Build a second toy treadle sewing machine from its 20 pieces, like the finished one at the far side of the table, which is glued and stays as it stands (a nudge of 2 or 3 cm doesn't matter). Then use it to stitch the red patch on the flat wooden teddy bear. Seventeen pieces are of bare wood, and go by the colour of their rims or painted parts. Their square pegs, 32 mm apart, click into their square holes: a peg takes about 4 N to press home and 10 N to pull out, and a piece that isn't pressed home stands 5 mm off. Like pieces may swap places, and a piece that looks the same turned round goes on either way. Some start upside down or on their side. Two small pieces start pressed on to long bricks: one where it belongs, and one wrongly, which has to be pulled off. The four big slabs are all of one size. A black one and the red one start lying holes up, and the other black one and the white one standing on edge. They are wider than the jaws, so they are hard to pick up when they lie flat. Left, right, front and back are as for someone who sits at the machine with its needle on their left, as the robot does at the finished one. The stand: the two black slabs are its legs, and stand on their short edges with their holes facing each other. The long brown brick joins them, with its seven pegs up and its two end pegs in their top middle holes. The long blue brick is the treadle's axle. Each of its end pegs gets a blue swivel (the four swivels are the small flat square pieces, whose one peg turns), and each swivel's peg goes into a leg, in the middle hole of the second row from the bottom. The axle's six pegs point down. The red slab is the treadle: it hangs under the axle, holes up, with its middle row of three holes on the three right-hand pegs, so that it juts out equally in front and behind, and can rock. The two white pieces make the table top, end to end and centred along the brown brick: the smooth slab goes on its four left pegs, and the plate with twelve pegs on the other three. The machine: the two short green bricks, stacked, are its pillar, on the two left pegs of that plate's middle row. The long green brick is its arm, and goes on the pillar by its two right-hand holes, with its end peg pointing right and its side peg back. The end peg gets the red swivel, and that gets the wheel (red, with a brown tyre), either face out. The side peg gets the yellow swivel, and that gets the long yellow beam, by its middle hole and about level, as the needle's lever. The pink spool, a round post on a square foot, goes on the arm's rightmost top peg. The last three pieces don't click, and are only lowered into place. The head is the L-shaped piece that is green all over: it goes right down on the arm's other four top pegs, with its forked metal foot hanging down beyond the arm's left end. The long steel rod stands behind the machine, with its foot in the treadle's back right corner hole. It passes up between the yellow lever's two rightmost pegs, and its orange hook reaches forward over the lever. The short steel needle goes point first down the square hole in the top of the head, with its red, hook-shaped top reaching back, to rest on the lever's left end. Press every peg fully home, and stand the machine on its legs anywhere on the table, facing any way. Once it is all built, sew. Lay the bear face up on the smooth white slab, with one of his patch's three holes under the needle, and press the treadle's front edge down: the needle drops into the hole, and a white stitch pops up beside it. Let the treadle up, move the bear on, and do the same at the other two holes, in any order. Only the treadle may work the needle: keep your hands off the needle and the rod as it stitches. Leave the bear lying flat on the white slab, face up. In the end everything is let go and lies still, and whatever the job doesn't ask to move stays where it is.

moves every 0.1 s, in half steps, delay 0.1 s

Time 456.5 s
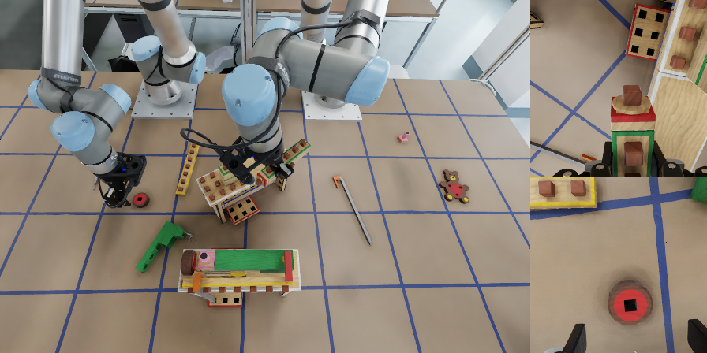C560 R403686338501600500492500400086 L512636335520597517433501574032

L464470514500516500490
L462470514502516500490
L462470514502516500490
L470476512502512500490
L470476512500512500490
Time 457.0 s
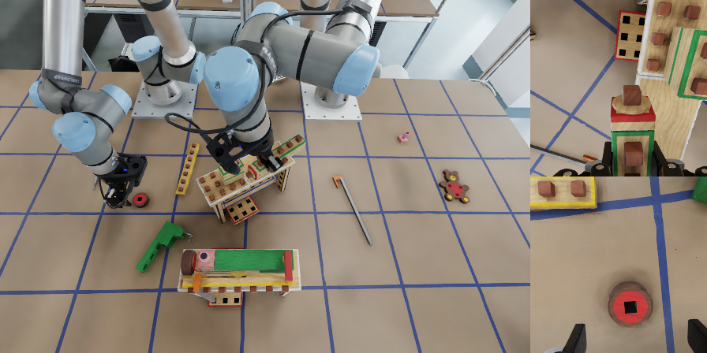C560 R403686338501600500492500400086 L507632337521597516439500580032

L468476512500510498490
L466474512500510498490
L462474512500512498490
L462472512500512500490
L460472514500512500490
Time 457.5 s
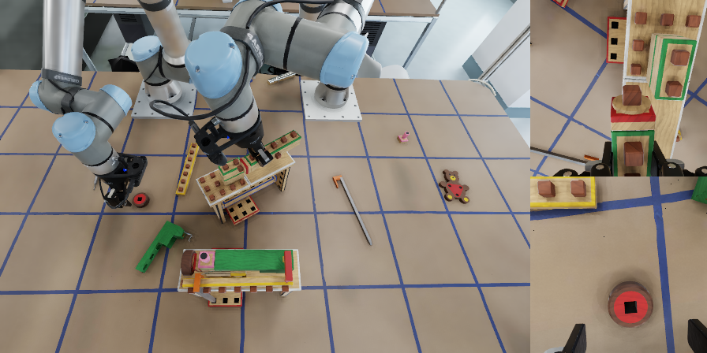C560 R403686338501600500492500400086 L502628339522596515444500583032

L460472514500512500490
L470478512500510500490
L468482508500506500490
L464484504
L460484500
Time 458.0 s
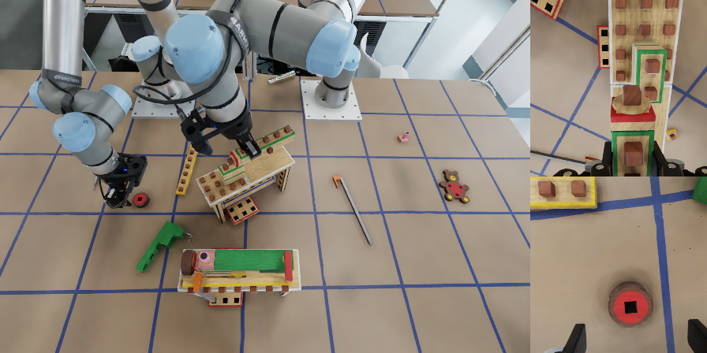C560 R403686338501600500492500400086 L496625340523596513448500586032

L456484500
L454484500
L454486500
L456486500
L462488500
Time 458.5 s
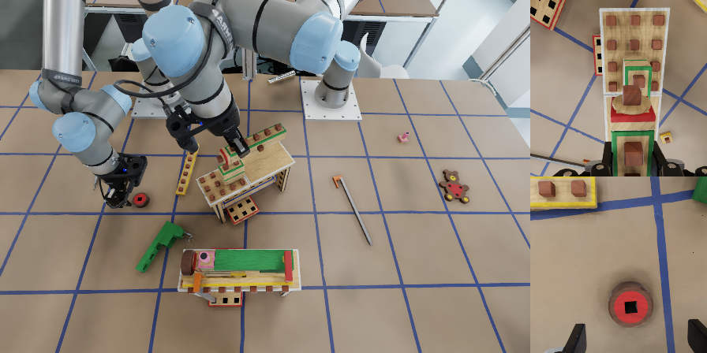C560 R403686338501600500492500400086 L490623340523596513448500586032

L472500500
L480512500
L486520500
L490524500
L492526500
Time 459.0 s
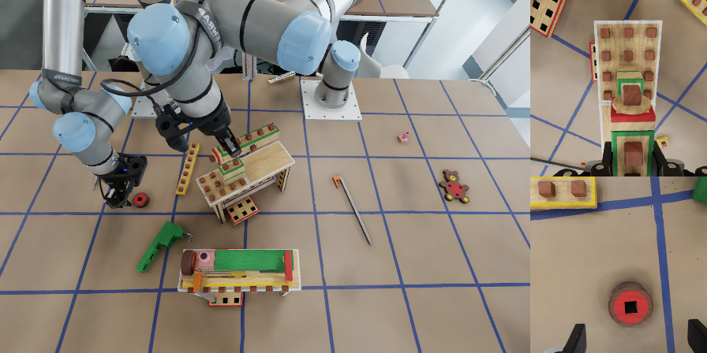C560 R403686338501600500492500400086 L487623340523596513448500586032

L494526500
L494524500
L494522500
L496520502
L496518502
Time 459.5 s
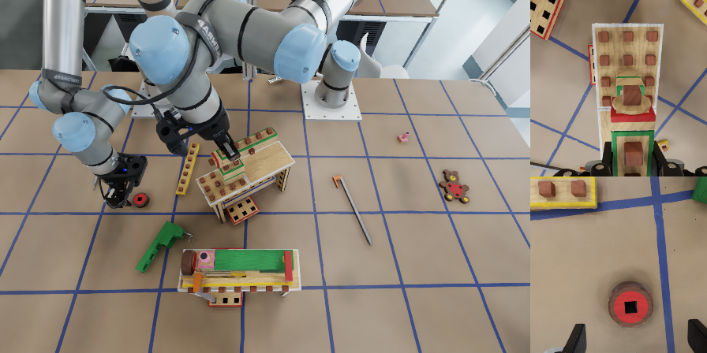C560 R403686338501600500492500400086 L486626340523596513448500586032

L496516502
L496514502
L496512502
L496512500
L496510500
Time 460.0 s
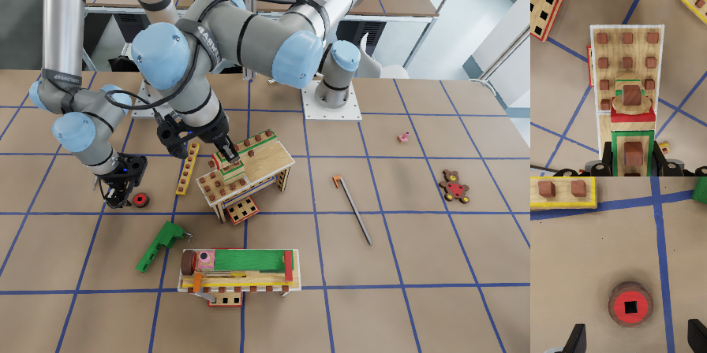C560 R403686338501600500492500400086 L486629340523596513448500586032

L498510500
L498510500
L498510502
L498510502
L496510502
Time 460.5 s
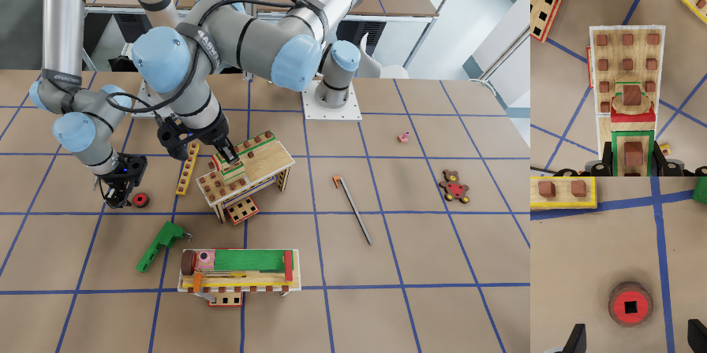C560 R403686338501600500492500400086 L485630340523596513448500586032

L496510502
L496510502
L498510500
L498510500
L498508500
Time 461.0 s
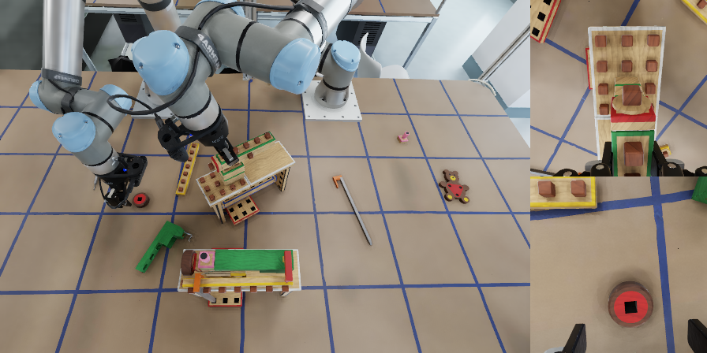C560 R403686338501600500492500400086 L485631340523596513448500586032

L498506500
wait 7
L500500502
L502502502
L502504502
L502504502
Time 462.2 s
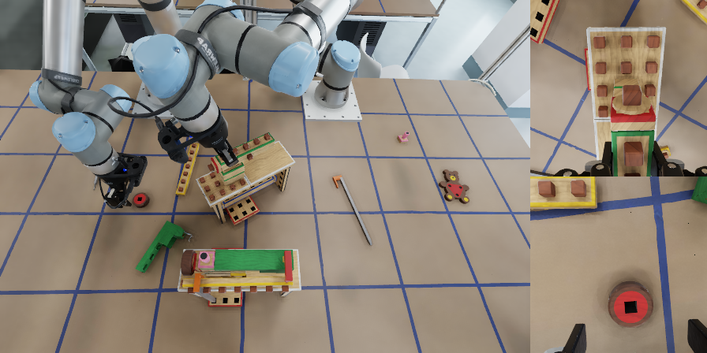C560 R403686338501600500492500400086 L485633340523596514448500586032

L502502502
L500502500
hold
L500500500
hold
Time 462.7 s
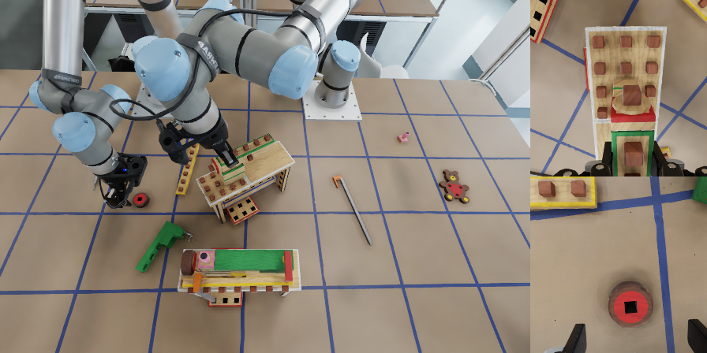C560 R403686338501600500492500400086 L485634340523596514448500586032

L500500500
L500500500
L500500500
L502502500
hold
L500502500
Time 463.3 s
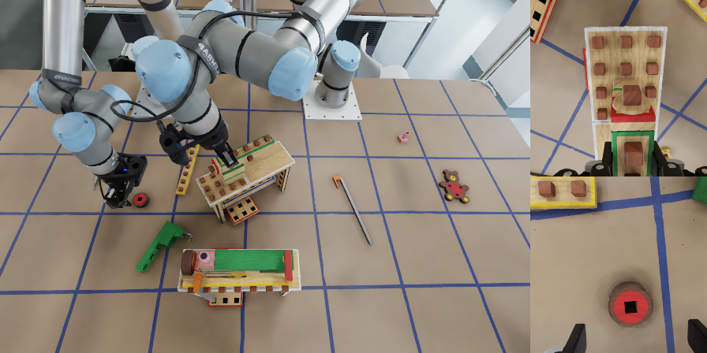C560 R403686338501600500492500400086 L485634340523596514448500586032

L500502500
L500502500
hold
hold
hold
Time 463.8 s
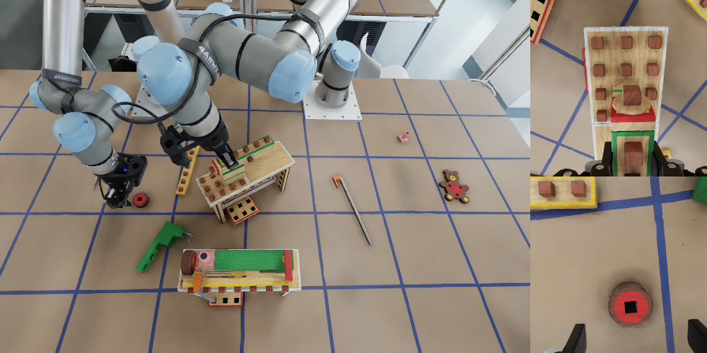C560 R403686338501600500492500400086 L485636340523596514448500586032

L500496500
L500496500
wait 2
L500500500
L500502500
hold
L500506500
L500506500
L500506500
L500506500
L500508500
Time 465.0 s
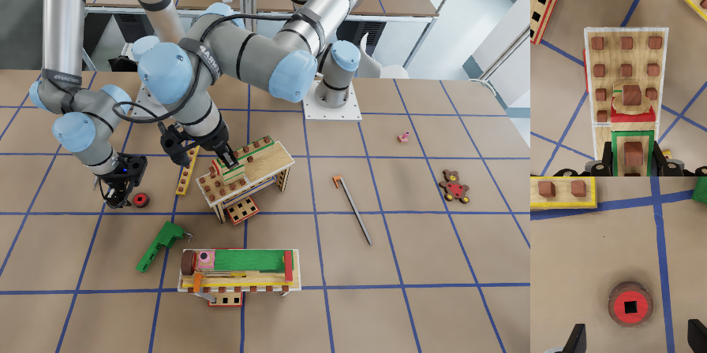C560 R403686338501600500492500400086 L485636340523597513448500586032

L500506500
L500508500
L500508500
L500508500
L500506500
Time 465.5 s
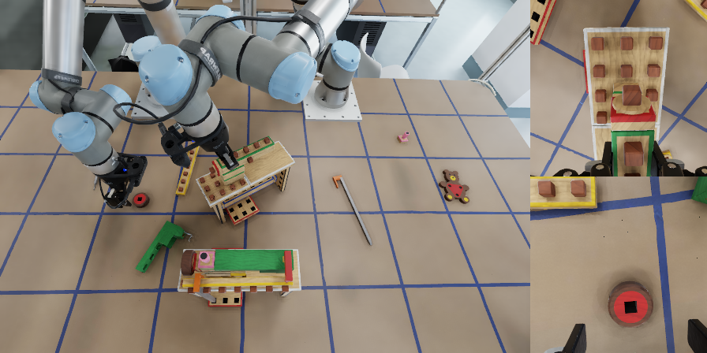C560 R403686338501600500492500400086 L485637340523597513448500586032

L500504500
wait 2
R500512500500496500500
R500522500
R502530502500492500500
R502532502502494500500
